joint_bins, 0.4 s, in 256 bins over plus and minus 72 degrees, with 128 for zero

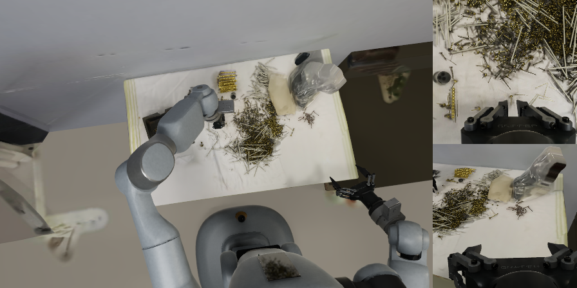R joints -121 72 70 134 19 -33 -38, 290 -342 149, 75 22 -62, 28 -96 -1, 102. L joints -25 -76 111 -61 -63 12 44, 553 46 19, -3 -26 -97, -99 12 0, 15. Camera 276 117 1230, 16 -2 -99, -14 -99 0

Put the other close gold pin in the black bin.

128 128 128 128 128 128 128 255 129 128 128 129 128 128 128 38
